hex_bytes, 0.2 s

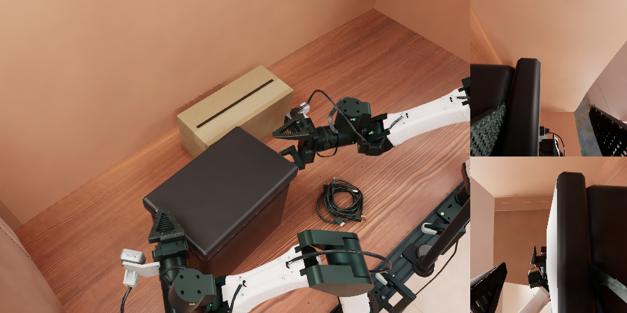R 100 809 608, -97 1 -23, 1 100 -2, 91. L -138 790 401, -24 -3 97, 1 -100 -3, 91. Camera 1090, 0 81 58, 100 0 0

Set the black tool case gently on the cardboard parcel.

7FF8077FB8077FE7EA0008107EB7FB80B8237E5000
